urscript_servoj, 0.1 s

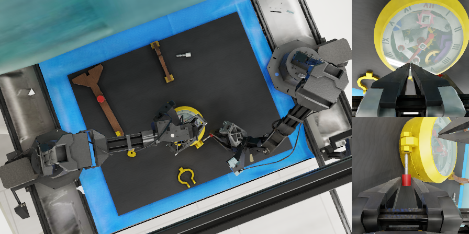R joints 43 19 38 -78 53 74, -121 -97 49, 45 66 -60, 66 21 72, 13. L joints -11 27 -6 -1 67 -125, -88 -1 84, -2 -2 -100, 42 -91 1, 0. Camera -108 43 1361, 7 -2 -100, -35 -94 0
servoj([0.7461, 0.3367, 0.6703, -1.3548, 0.9206, 1.2997]) # right
rq_move(196) # right
servoj([-0.1837, 0.4788, -0.1084, -0.0138, 1.1748, -2.1789]) # left
rq_move(255) # left

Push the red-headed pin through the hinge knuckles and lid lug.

servoj([0.7404, 0.3472, 0.6578, -1.3576, 0.9199, 1.2963]) # right
rq_move(255) # right
servoj([-0.1837, 0.4972, -0.0961, -0.0014, 1.1592, -2.1659]) # left
